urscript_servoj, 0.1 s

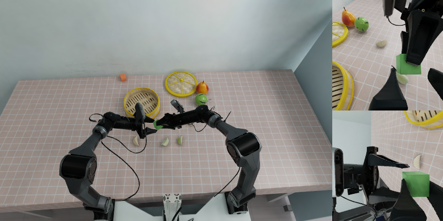R joints 22 106 -71 77 54 -26, 333 27 172, 6 89 -46, 6 -46 -89, 33. L joints -10 94 -61 -67 57 101, 324 66 176, 16 -81 -56, -97 -23 6, 56. Camera -159 10 1023, 56 -1 -83, -5 -100 -2
servoj([0.3896, 1.8574, -1.2317, 1.3424, 0.9466, -0.4547]) # right
rq_move(172) # right
servoj([-0.1789, 1.6481, -1.0687, -1.1634, 0.9993, 1.7663]) # left
rq_move(112) # left

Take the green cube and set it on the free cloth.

rq_move(209) # right
servoj([-0.2014, 1.6744, -1.0805, -1.1776, 0.9611, 1.7832]) # left
rq_move(115) # left
